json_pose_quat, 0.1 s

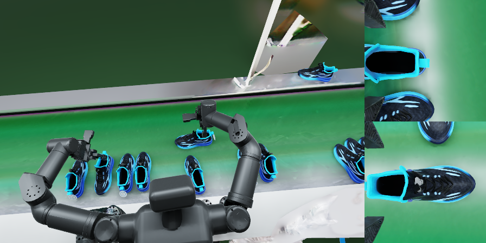R 573 -195 172, 0 1 -100, 100 1 0, 100. L 430 455 172, 17 -2 -99, -12 -99 0, 101. Camera -88 -48 1419, 51 -2 -86, -8 -100 -3
{"right": {"position": [0.573, -0.195, 0.172], "rotation": [0.002, -0.704, -0.710, -0.002], "gripper": 0.100}, "left": {"position": [0.430, 0.455, 0.172], "rotation": [0.005, 0.995, -0.060, 0.084], "gripper": 0.101}}

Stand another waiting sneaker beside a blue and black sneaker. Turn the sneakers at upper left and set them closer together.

{"right": {"position": [0.573, -0.196, 0.143], "rotation": [0.002, -0.703, -0.711, -0.002], "gripper": 0.101}, "left": {"position": [0.431, 0.455, 0.144], "rotation": [0.006, 0.994, -0.061, 0.086]}}
